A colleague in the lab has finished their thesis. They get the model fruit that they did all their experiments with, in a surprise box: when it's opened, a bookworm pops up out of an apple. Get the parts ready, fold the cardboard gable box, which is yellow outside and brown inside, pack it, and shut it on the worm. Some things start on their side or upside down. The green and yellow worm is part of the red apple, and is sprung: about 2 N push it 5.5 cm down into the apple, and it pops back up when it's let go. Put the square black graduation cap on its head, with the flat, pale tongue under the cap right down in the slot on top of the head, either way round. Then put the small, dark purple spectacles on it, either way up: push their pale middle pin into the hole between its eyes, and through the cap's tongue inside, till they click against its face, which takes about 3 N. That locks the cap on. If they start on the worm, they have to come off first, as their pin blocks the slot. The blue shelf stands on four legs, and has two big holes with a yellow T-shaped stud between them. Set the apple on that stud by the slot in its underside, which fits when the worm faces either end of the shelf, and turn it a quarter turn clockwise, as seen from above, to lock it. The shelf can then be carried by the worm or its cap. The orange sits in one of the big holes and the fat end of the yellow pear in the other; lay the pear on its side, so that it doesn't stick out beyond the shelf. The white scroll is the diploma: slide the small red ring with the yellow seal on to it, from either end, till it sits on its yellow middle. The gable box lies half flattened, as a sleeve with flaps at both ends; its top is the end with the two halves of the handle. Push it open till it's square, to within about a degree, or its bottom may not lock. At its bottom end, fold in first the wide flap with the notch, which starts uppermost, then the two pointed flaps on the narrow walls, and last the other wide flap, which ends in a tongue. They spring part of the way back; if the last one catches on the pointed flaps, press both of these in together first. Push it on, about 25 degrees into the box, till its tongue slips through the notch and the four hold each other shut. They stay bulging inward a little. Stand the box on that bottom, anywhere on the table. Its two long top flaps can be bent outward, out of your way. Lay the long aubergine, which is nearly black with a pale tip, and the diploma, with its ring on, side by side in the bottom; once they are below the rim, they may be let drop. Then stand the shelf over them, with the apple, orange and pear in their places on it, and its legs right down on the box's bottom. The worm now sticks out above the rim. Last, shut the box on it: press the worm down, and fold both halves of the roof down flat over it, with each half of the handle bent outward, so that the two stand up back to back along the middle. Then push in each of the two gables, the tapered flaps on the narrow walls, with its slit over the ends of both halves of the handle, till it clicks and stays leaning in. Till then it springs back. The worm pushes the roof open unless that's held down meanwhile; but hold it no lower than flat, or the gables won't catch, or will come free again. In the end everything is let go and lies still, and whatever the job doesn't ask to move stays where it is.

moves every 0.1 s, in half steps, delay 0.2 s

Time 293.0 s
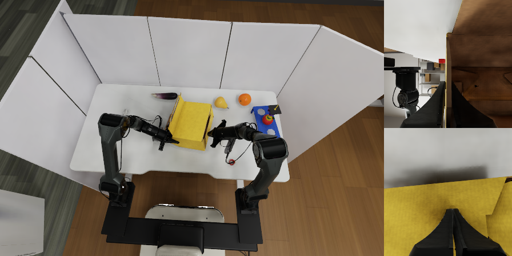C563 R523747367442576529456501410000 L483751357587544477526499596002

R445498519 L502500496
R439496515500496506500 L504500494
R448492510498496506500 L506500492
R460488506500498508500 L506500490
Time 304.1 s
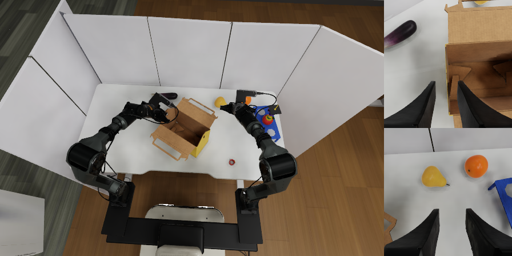C563 R562712388507576564599499490036 L465708387537580546573506431030

R599472477506488500510 L472462666521544531517
R601472477506488500515 L473518657519544531518
R605470475504488500511 L477558645521544529510
R617470470502484500518 L481600613521544529505
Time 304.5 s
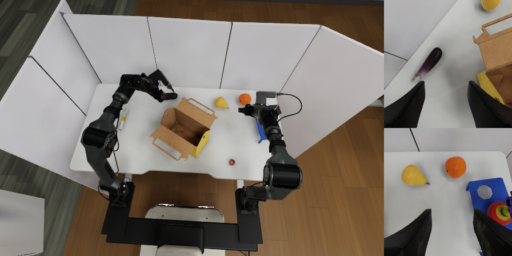C563 R581709384505575566600499495055 L461702414535583545550524417056

R627462470504482500514 L484624591523544529500
R609468477504484500514 L488634575525544529500
R585476482504484502507 L489636571527544527500
R542486492502488504500 L489612559525536523500
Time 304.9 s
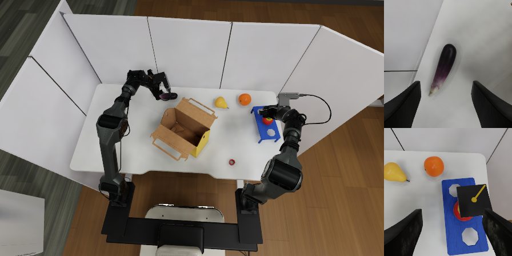C563 R604705379502575566600497500076 L460726428532586540521535409060

R510490498502490504500 L488586549523528519500
R494492502502494504500 L488536537518514509500
R488492505504496502500 L489500529514506503500
R490492506 L491478522512500499500
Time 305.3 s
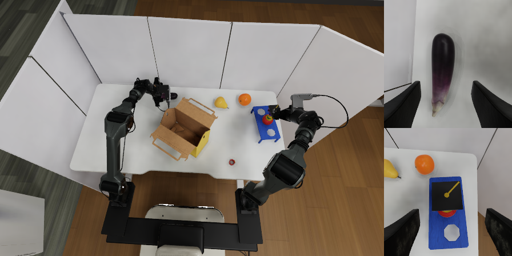C563 R610705377499575566600498503079 L459747433531586540499542409060

R490492506 L491474520510498498500
R492492504 L491472520510496498500
R494494502 L491472520510496498500
R496496500 L491474518510496498500
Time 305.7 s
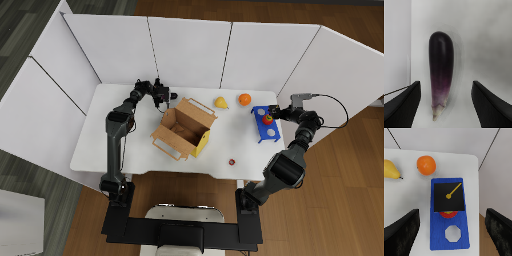C563 R609704377498574567600499504079 L459747433531586540498543410060

R496496500 L495478514508498498500
L498482508
L500488504
L502492502
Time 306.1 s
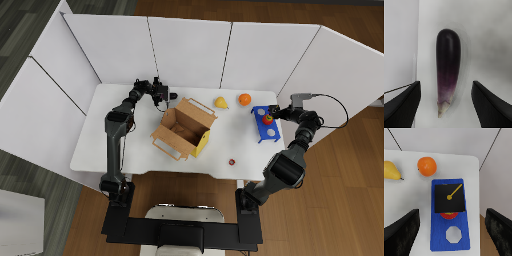C563 R609704378498574567600499504079 L458745435531585544499546411060

hold
hold
hold
hold
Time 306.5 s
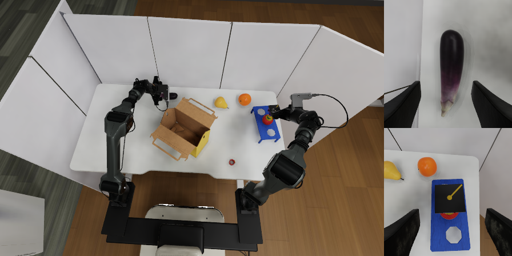C563 R609703378498574568600499504079 L458744436531584544499547412060

hold
R497532522 L509532514
R494562544498498502500 L517564529
R497576554 L520580535
R502580552 L519586529
R504566542 L521572521
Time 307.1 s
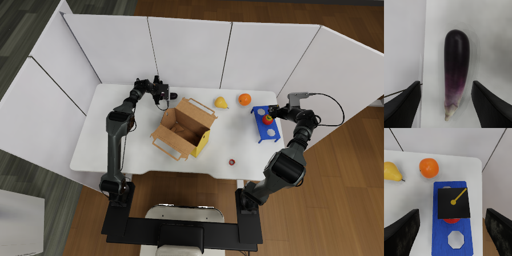C563 R607709382496574567600500506079 L459749440531583546500548412060

R506554536 L521558517
R507536522 L516538509
R509524512 L510524504
R508516504 L506516498
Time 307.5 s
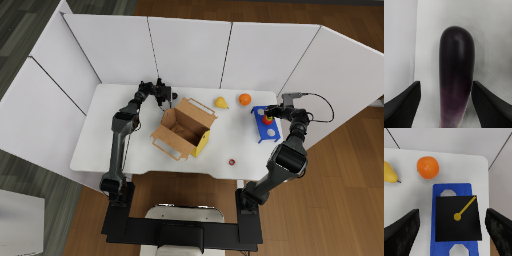C563 R607717388496574567600500506079 L461758444532584545501547412060

R508514502 L506514496
R506514502 L506516494
R508514502 L504516494
R506512502 L504514496
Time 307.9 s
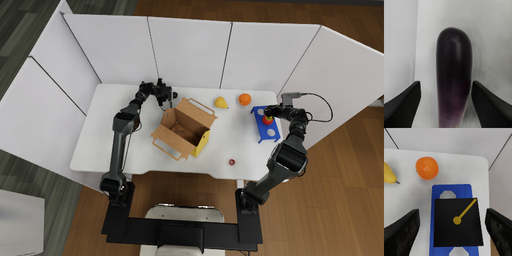C563 R607717389496574567600500506079 L461758444532583545501548412060

R502508500 L502510496
R502504500 L500506498
hold
hold
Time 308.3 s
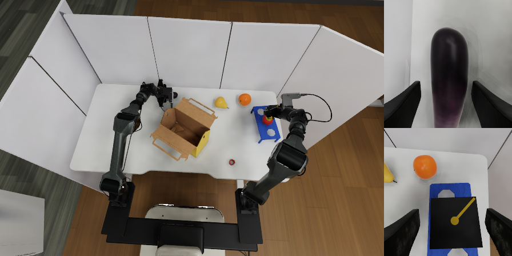C563 R607719389497574567600500505079 L462760443531584544500547412060

hold
R500500500502500500464 L500500500500500500491
R500500500502500500464 L500500498500500500491
R500500500500500500478 L500500500500500500495
R500500500500500500490
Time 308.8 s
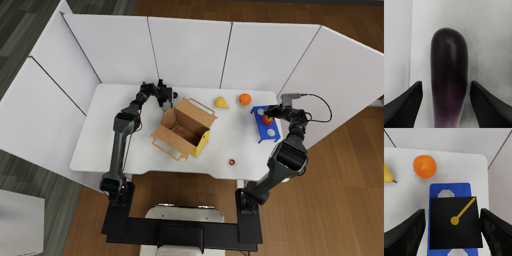C563 R607719389497574567600500505054 L462760443531584544500547412052

R500498500500500500490
R500498498500500500490
L500502500500500500495
L500506500500500500495
L500508500500500500494
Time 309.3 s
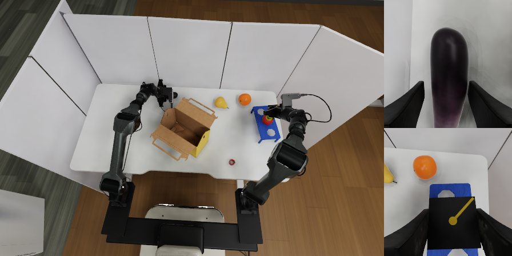C563 R607719389497574568600500505054 L462760443531584544500547412050

L500508500
L500506500500500500484
L500504500500500500486
L500504500500500500490
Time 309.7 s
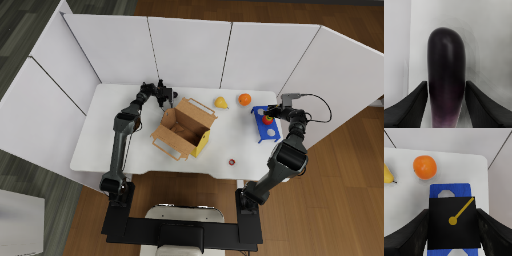C563 R607719389497574568600500505054 L462761443531584544500547411041

L500504500500500500491
L500504500500502500491
L500504500500502500492
hold
hold
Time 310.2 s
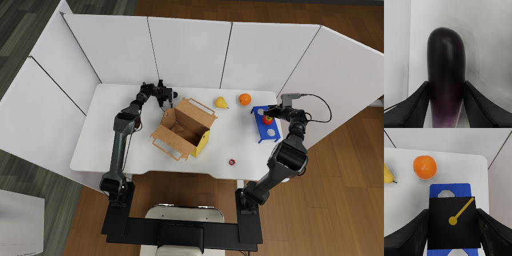C563 R607719389497574568600500505054 L462761443531584544499547412039

hold
hold
R500482500 L500480498
R500464500 L500460498
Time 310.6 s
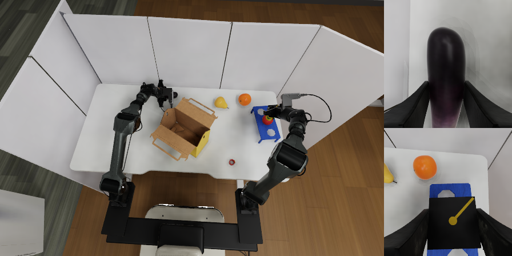C563 R607719389497574567600500505054 L462761443531584544499547412039

R496456492500496500490 L503418488
R493452486502490498490 L507376480502502500490
R491460474504482496490 L515338469508508500490
R488468465506476496490 L520324459512510499490
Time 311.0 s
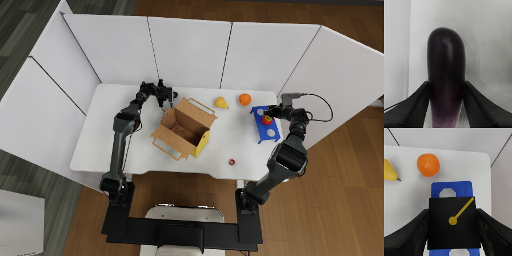C563 R605716387493576565600502508053 L462754442532585543499545411039

R486478459506470496490 L523328445512512499490
R480484455506470498490 L525332439512514501490
R476486455506468500490 L532346424510516502490
R476486455506468500490 L540356408508520504490
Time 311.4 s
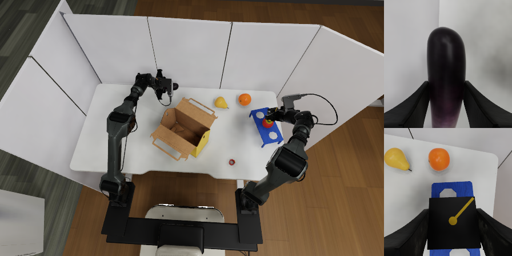C563 R603714379485576563597501523053 L466726436536581547496552415039

R476486455506468500490 L553388383502524506490
R476486455504468500490 L562416365496528506490
R481496469506476500490 L567452351488532511490
R487506481506486500490 L569476345485534513490
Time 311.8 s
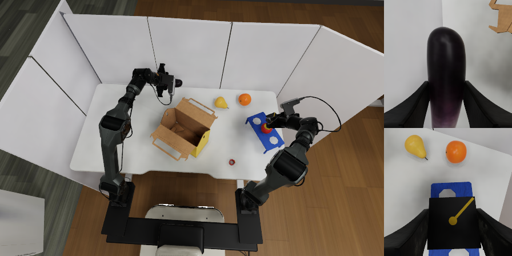C563 R600714371474576560592500539053 L475706420541579545485554417039

R494514494506494500490 L569496341483536515490
R498516502 L567506341481538515490
R504518508506500500490 L565526345479538519490
R508522510506502500490 L561540349477540521490
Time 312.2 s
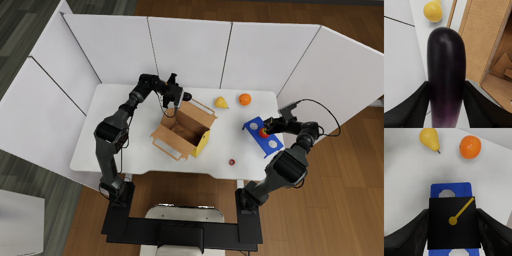C563 R597717367469576558589501546053 L488705395544586528466545417039

R511514512 L548546378479534521490
R510508510 L533544404483526519490
R512508507 L513526445491516512490
R512508507 L499518474494508508490
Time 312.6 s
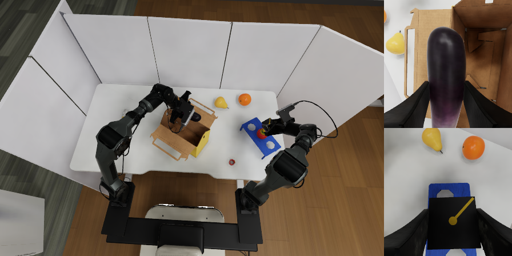C563 R596719367468574559588500547053 L498711375539591510446531422039

R512508507 L492508490498502506490
R512508507 L490504494
R510506506 L490504494
R506504504 L492502494
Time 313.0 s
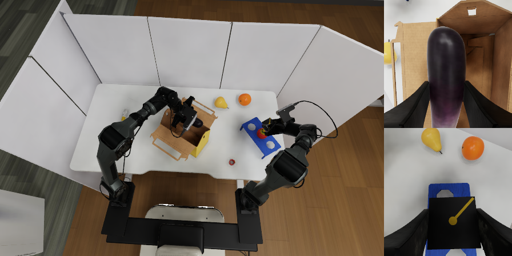C563 R597719368469574559588500547053 L499713372538592507444529422039

R504502502 L494500496
L496498496
L498498496
L500496498
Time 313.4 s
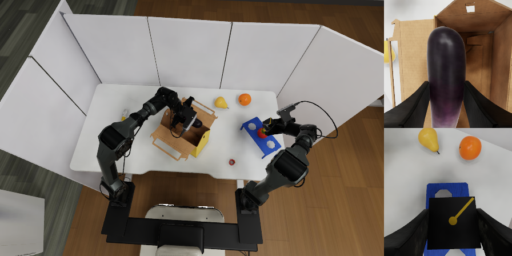C563 R598720368469574560589500546053 L498714372536593507443528423039

L500496498
L500494500
L500496500
hold
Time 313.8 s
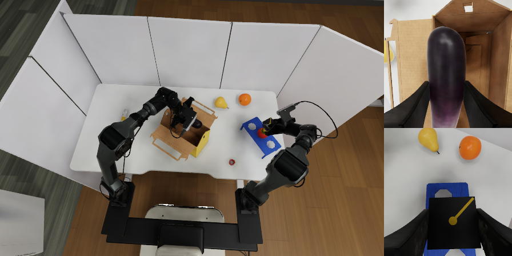C563 R598720368469574560589500546053 L498713371536593507443528423039

hold
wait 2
R500500500500500500523 L498524502496502502490
R500500500500500500523 L494548504492504504490
R507476486500500500515 L492570504492504504490
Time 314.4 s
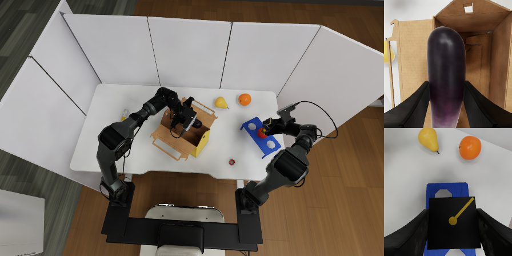C563 R598720368470574560589500546060 L498713371536593507443528423039

R511450469 L494584504492504504490
R514428457 L500584510
R512416451 L505582512
R504438464 L505568512
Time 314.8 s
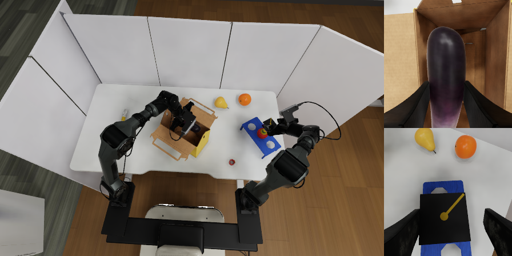C563 R601716366471574561590499544075 L496725370532595501439522424039

R495464476 L505556512
R489484486 L503534512
R490490490 L502520510
R490490492 L502512508500498498514
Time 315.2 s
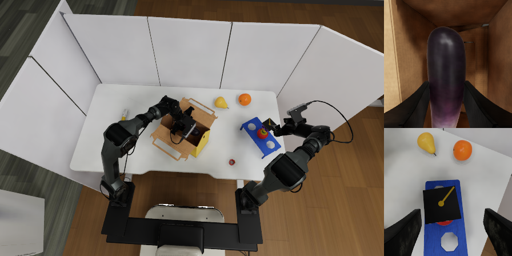C563 R603709362471574561590499544075 L497733370532595501439522424039

R490488492 L502510508500498498514
R492490494 L502508508500498498509
R494494496 L500508508
L500508506
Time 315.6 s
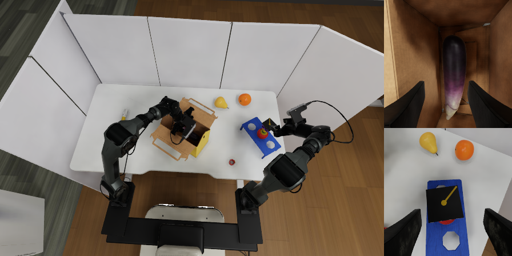C563 R602708361470574561589499545075 L497734370533594501439522424051

L500506504
hold
hold
hold
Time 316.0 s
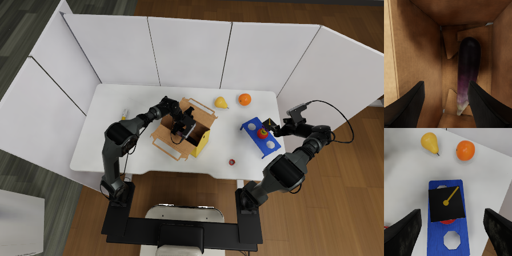C563 R602708361470574560589499545075 L497735371533594502440523423051

hold
hold
R491500486492514508500 L500474500
R483502471487526515500 L498446498
R470506449481548527500 L492408498
